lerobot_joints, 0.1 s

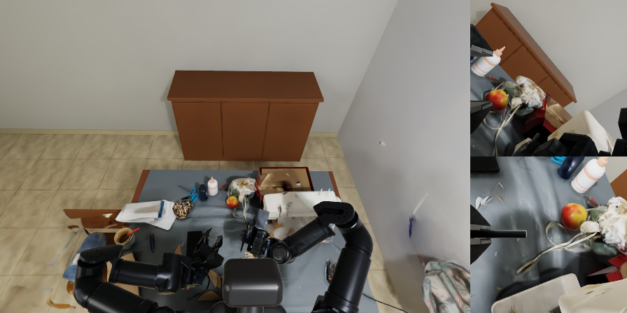R joints 74 -151 -50 -138 -154 -45 -51, 395 -15 168, 53 21 -82, -15 -93 -33, 8. L joints 92 110 50 -153 46 21 66, 361 125 238, 93 -33 -18, -37 -72 -59, 49. Camera -80 44 1269, 65 0 -76, 1 -100 1
{"right_j1.pos": 74.1, "right_j2.pos": -151.0, "right_j3.pos": -49.8, "right_j4.pos": -137.6, "right_j5.pos": -154.1, "right_j6.pos": -45.2, "right_j7.pos": -50.6, "right_grip.pos": 8, "left_j1.pos": 91.8, "left_j2.pos": 110.4, "left_j3.pos": 50.4, "left_j4.pos": -152.9, "left_j5.pos": 46.5, "left_j6.pos": 21.0, "left_j7.pos": 66.4, "left_grip.pos": 46}

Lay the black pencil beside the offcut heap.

{"right_j1.pos": 64.5, "right_j2.pos": -143.8, "right_j3.pos": -40.0, "right_j4.pos": -144.3, "right_j5.pos": -160.4, "right_j6.pos": -37.0, "right_j7.pos": -43.5, "right_grip.pos": 0, "left_j1.pos": 91.8, "left_j2.pos": 110.4, "left_j3.pos": 50.4, "left_j4.pos": -152.9, "left_j5.pos": 46.5, "left_j6.pos": 21.0, "left_j7.pos": 66.4, "left_grip.pos": 46}
